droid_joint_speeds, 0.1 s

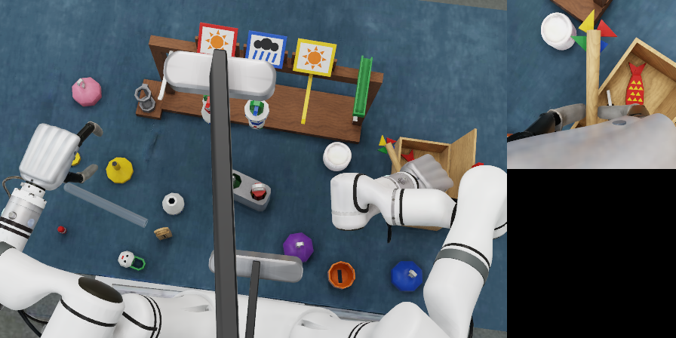R joints 60 -92 34 -106 38 111 -43, 338 -273 96, 14 26 -96, 54 -83 -15, 12, tips 0 97 118, -16 110 148, -14 79 81, -30 80 71, -46 83 61. L joints -26 -61 29 -103 88 107 8, 298 326 240, 34 -59 -73, 87 -11 49, 54, tips 2 82 134, 19 131 150, 18 80 81, 34 81 71, 54 79 71. Camera -4 -1 1354, 26 3 -97, 11 -99 0

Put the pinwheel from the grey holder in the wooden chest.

[0.19, -0.20, 0.13, 0.77, 0.36, 0.12, -0.29, 1.00, 0.000, 0.000, 0.000, 0.000, 0.000, 0.000, 0.000, 0.000, 0.000, 0.000, 0.000, 0.000, 0.000, 0.000, 0.000, 0.02, 0.01, -0.02, 0.00, 0.01, -0.01, 0.00, 0.36, 0.000, 0.000, 0.000, 0.000, 0.000, 0.000, 0.000, 0.000, 0.000, 0.000, 0.000, 0.000, 0.000, 0.000, 0.000]
